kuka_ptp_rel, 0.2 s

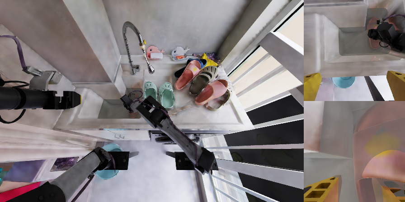R joints 49 168 115 1 10 48, 430 217 -167, 53 34 -77, 5 -93 -37, 41. L joints 41 71 77 -74 19 37, 232 357 249, 49 -1 -87, -1 -100 1, 94. Camera 53 -1 556, 49 0 -87, 0 -100 0

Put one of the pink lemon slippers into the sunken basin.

R: PTP_REL {A1 0.00, A2 -0.07, A3 -0.14, A4 -0.08, A5 -0.04, A6 -0.07}
R: GRIP(42.4)
L: GRIP(94.0)
